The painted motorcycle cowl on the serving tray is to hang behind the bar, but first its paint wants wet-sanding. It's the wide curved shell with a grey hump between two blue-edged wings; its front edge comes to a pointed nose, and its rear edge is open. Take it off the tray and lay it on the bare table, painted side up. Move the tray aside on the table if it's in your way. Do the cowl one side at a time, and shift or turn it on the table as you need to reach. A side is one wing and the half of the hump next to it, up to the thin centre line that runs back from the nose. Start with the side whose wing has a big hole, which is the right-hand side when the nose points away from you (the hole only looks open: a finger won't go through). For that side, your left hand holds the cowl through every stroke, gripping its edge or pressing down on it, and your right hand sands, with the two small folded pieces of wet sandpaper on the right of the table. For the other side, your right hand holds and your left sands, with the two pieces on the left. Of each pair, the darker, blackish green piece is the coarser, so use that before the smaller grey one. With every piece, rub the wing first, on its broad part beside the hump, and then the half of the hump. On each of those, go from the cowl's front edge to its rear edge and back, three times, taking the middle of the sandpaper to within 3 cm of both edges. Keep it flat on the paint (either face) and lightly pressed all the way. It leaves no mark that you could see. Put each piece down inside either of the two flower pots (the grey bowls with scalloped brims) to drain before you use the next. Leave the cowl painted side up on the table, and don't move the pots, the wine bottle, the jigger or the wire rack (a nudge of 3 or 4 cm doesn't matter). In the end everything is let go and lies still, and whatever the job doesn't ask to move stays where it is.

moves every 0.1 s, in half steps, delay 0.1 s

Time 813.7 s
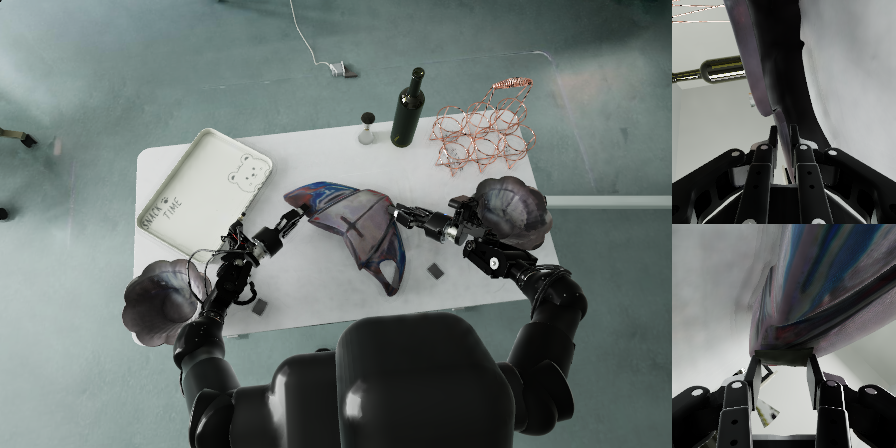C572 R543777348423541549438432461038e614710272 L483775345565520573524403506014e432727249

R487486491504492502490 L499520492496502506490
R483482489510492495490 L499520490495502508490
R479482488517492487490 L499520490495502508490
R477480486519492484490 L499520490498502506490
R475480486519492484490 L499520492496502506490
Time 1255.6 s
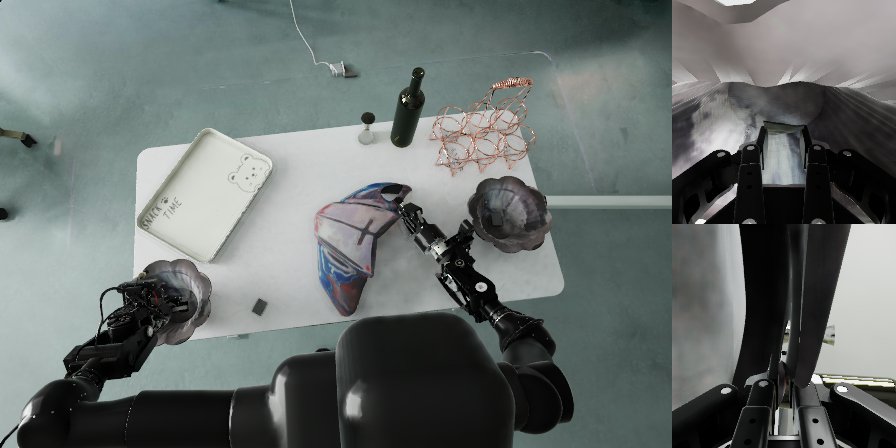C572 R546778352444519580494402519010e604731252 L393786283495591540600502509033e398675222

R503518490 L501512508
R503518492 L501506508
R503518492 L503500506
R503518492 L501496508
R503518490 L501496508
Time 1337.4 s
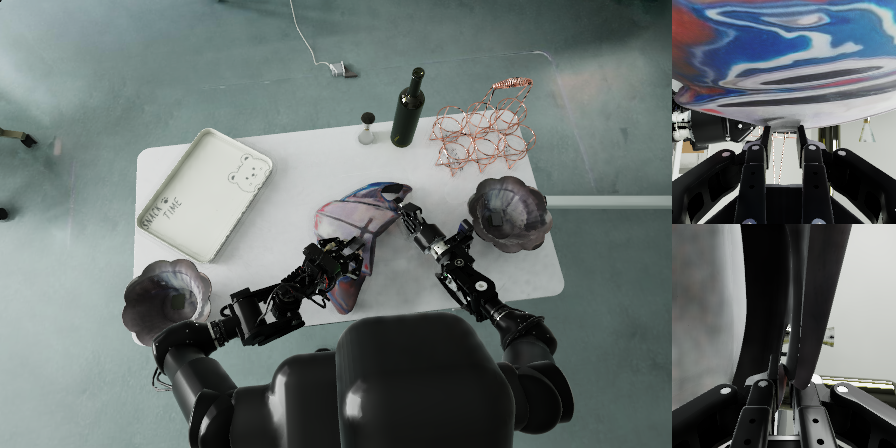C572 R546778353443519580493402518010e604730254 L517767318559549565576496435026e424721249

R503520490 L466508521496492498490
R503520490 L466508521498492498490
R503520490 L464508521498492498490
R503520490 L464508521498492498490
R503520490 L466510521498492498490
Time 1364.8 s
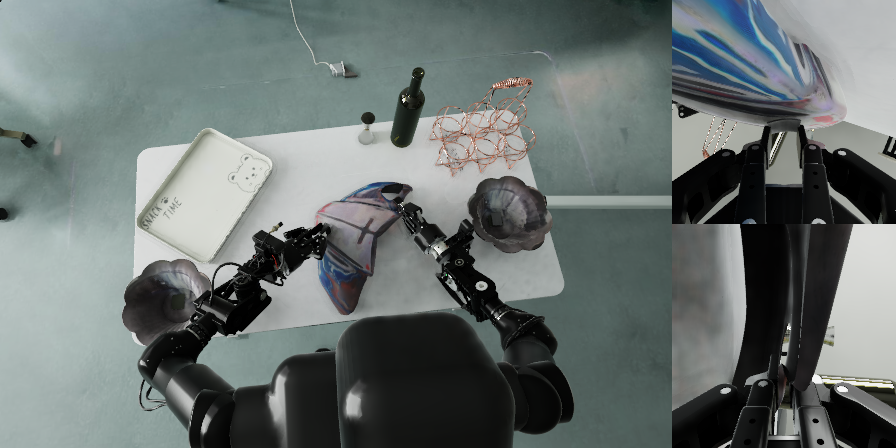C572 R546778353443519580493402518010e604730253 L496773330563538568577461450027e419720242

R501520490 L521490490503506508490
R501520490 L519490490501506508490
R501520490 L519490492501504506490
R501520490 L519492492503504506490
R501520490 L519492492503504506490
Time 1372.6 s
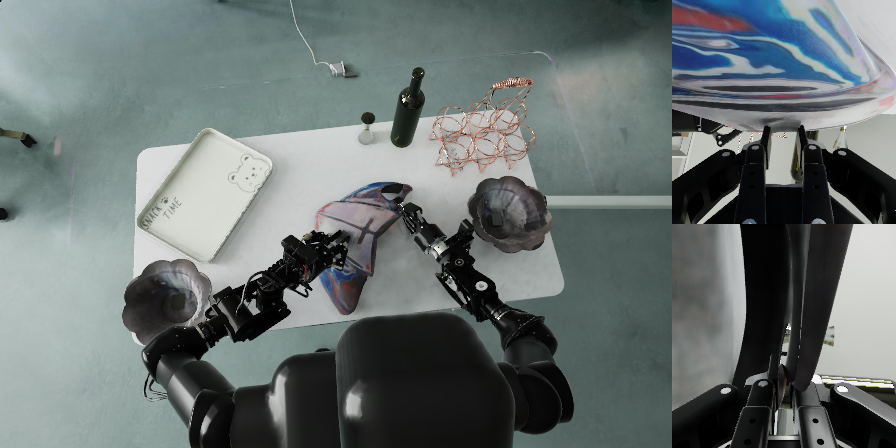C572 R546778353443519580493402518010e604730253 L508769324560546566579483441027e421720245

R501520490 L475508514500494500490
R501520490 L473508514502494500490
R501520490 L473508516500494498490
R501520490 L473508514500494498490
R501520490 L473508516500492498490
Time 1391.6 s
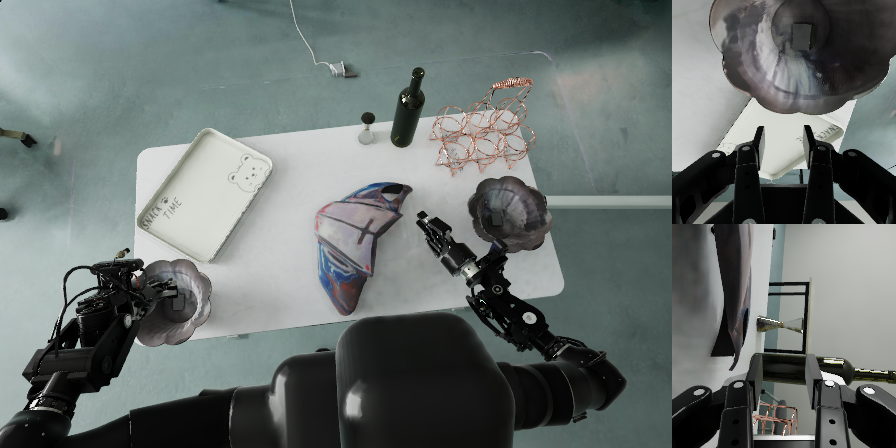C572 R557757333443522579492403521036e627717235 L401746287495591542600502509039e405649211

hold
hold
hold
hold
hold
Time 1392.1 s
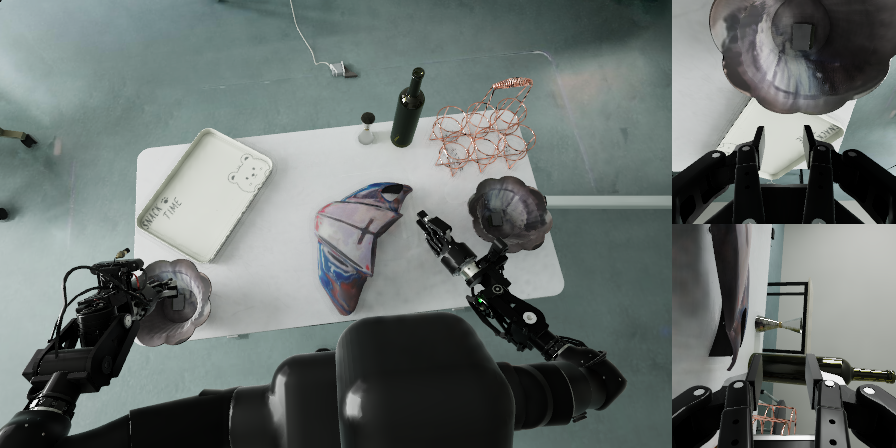C572 R557756333443521579492402521036e627717235 L401746287495591542600502509039e405649211

hold
hold
hold
hold
hold
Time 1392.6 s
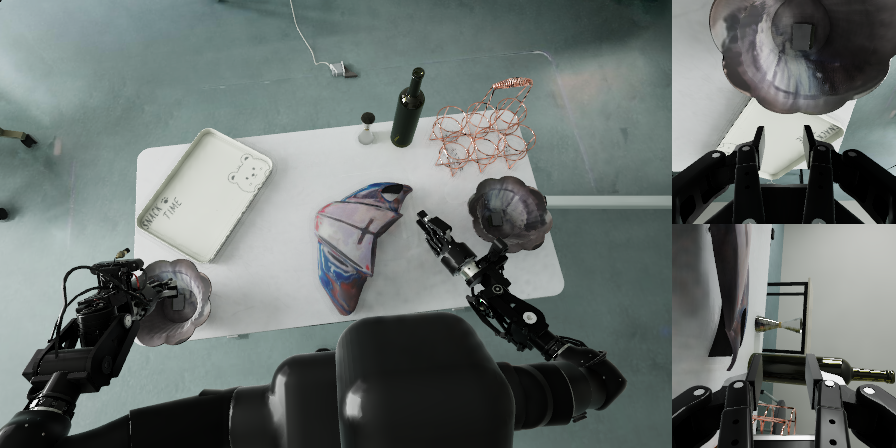C572 R557756333443521579492402520036e627717235 L401746287495591542600502509039e405649211

hold
hold
hold
hold
hold
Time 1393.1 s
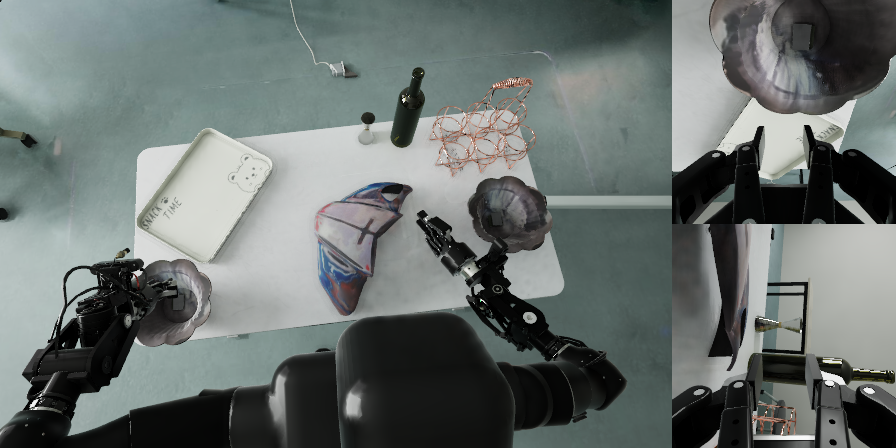C572 R557756333443521579492402520036e627717235 L401746287495591542600502509039e405649211

done
